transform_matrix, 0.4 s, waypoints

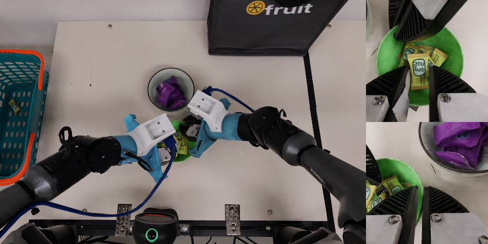R 286 -27 194, 22 64 -74, 85 -49 -17, 6. L 232 20 207, 23 -49 -84, -87 -49 4, 22. Camera 109 -25 847, 27 1 -96, 0 -100 -1
right matrix: 0.472 0.854 0.217 0.286 0.592 -0.490 0.640 -0.027 0.653 -0.174 -0.737 0.194; gripper: 0.006
left matrix: 0.432 -0.871 0.234 0.232 -0.720 -0.489 -0.492 0.020 0.544 0.044 -0.838 0.207; gripper: 0.022

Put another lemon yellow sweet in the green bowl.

right matrix: 0.473 0.853 0.219 0.286 0.592 -0.492 0.639 -0.027 0.653 -0.173 -0.738 0.194; gripper: 0.000
left matrix: 0.431 -0.871 0.235 0.231 -0.714 -0.488 -0.501 0.018 0.552 0.048 -0.833 0.211; gripper: 0.000
